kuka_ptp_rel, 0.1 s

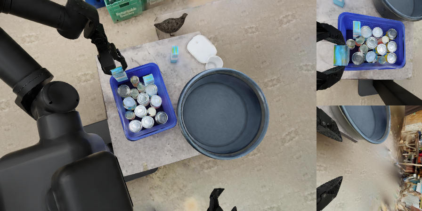R joints 7 -8 -19 -116 12 46 41, 482 -348 205, 78 19 -59, 25 -97 1, 94. L joints 131 56 86 -130 11 -8 -40, 131 406 247, 1 -33 -94, -100 -2 0, 57. Camera 239 81 1113, 4 11 -99, 95 -30 1

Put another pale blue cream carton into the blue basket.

R: GRIP(94.6)
L: PTP_REL {A1 0.09, A2 0.23, A3 -0.15, A4 0.18, A5 0.02, A6 -0.01, A7 0.13}
L: GRIP(15.3)
